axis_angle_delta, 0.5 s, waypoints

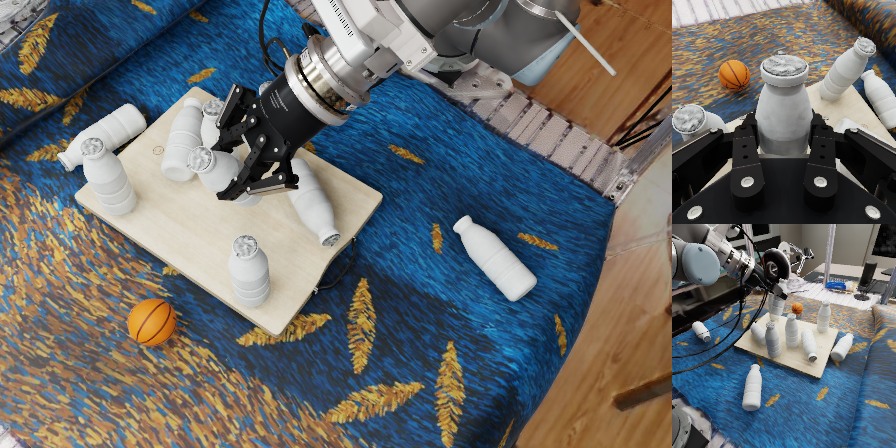R 536 -18 179, 59 -39 -70, -42 -90 14, 44. Camera 783 312 765, -42 -27 -87, -62 79 6

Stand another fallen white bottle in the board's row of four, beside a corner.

position: 4.6 -6.7 -3.0; rotation: -0.23 -0.86 -0.46 21.0; gripper: 0.4
